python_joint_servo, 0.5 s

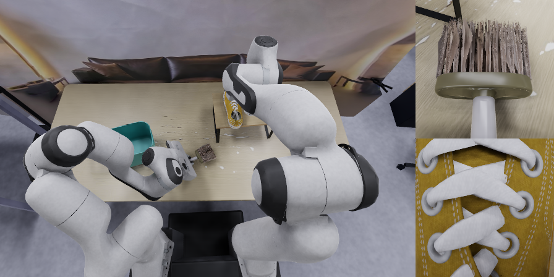R joints 2 0 -2 -123 3 122 26, 537 -211 304, -1 4 -100, 31 -95 -4, 69. L joints 49 46 -59 -162 -18 205 131, 364 53 46, 23 -50 -84, -91 -42 0, 17. Camera -14 -26 1065, 44 -1 -90, -4 -100 -1
right.servo_j([0.042, 0.001, -0.032, -2.142, 0.047, 2.137, 0.456])
right.gripper.move(0.069)
left.servo_j([0.854, 0.811, -1.037, -2.827, -0.313, 3.576, 2.290])
left.gripper.move(0.017)

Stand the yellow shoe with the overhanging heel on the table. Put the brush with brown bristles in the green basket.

right.gripper.move(0.028)
left.servo_j([0.784, 0.335, -1.184, -2.754, -0.499, 3.060, 2.101])
left.gripper.move(0.000)
